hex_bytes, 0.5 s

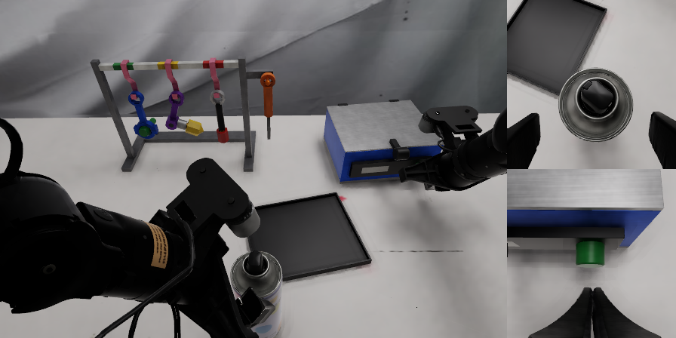R 293 436 421, -4 87 49, 100 1 6, 0. L -34 338 190, 47 82 33, 58 0 -81, 84. Camera 480, -3 68 73, 100 5 0

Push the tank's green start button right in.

89D80A850800800800FFA800800800800800800275
